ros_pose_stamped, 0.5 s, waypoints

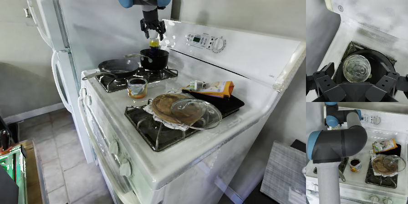R 778 407 193, 34 14 -93, 40 -92 1, 85. Camera 256 -346 350, 49 68 -54, 83 -55 5
pose: {position: {x: 0.7780, y: 0.4068, z: 0.1933}, orientation: {x: -0.962, y: -0.199, z: -0.185, w: 0.035}}
gripper: {position: 0.0849}

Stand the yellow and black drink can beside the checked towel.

pose: {position: {x: 0.7779, y: 0.4079, z: 0.1728}, orientation: {x: -0.961, y: -0.200, z: -0.188, w: 0.038}}
gripper: {position: 0.0850}
